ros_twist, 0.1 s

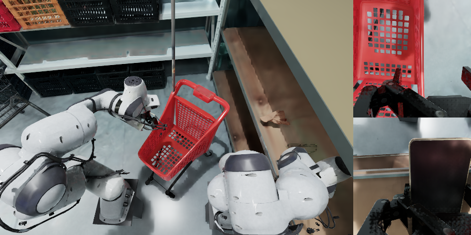R 32 -570 650, 0 10 -100, 100 10 1, 76. L 322 147 736, 0 0 -100, 48 88 0, 87. Camera -185 -49 1621, 53 3 -85, 4 -100 -1

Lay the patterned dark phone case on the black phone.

right_twist: {linear: {x: -0.003, y: -0.002, z: 0.056}, angular: {x: 0.00, y: 0.00, z: 0.00}}
right_gripper: {position: 0.036}
left_twist: {linear: {x: 0.000, y: 0.000, z: 0.000}, angular: {x: 0.00, y: 0.00, z: 0.00}}
left_gripper: {position: 0.088}
